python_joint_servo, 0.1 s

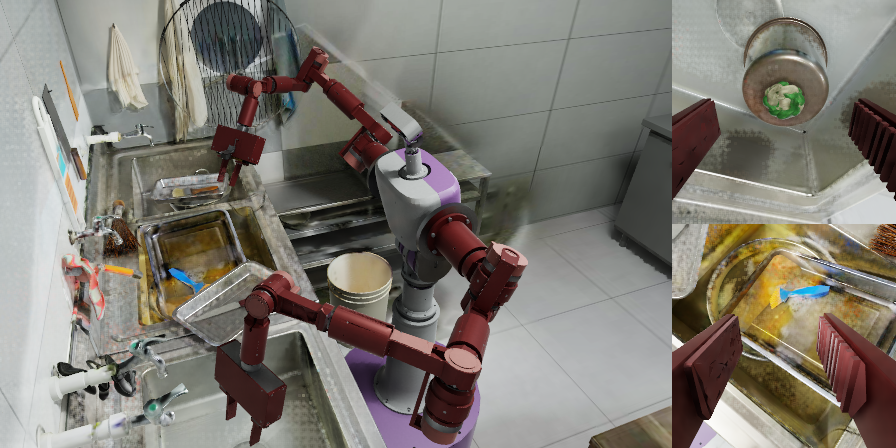R joints 56 34 -18 -99 114 71 5, 535 -326 203, 46 35 -82, 62 -78 1, 41. L joints -32 46 10 -87 -92 90 113, 649 440 60, 22 10 -97, -43 90 -1, 72. Base. Camera 676 1072 970, -28 -78 -56, -94 34 0
right.servo_j([0.979, 0.597, -0.309, -1.736, 1.986, 1.231, 0.092])
right.gripper.move(0.041)
left.servo_j([-0.564, 0.801, 0.173, -1.523, -1.604, 1.566, 1.966])
left.gripper.move(0.072)
base.move(0.000, 0.000, 0.000)

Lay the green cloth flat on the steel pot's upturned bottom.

finish()
